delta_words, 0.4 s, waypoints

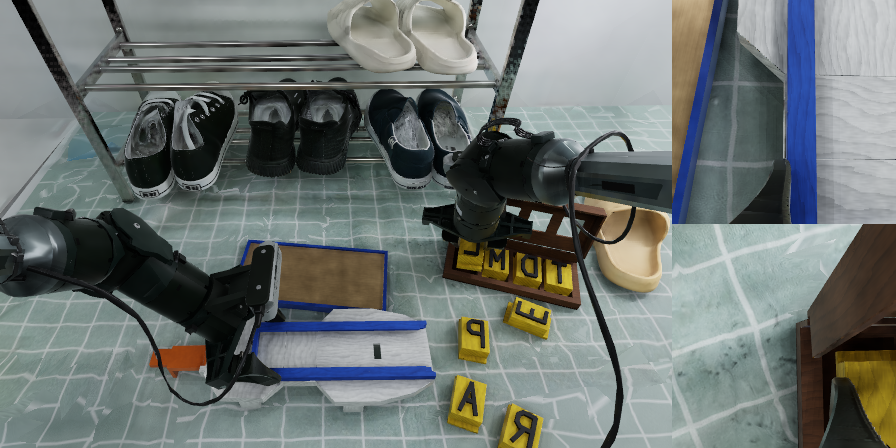R 207 475 420, 24 91 33, 94 -14 -32, 35. L -80 468 243, 55 83 0, 1 0 -100, 74. Camera 527, 0 72 69, 100 0 0

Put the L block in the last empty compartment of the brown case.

R left 2 down 15 near 1 tipaway 8 ccw 1 tipleft 4 close 35 L left 1 down 2 tipaway 0 close 23
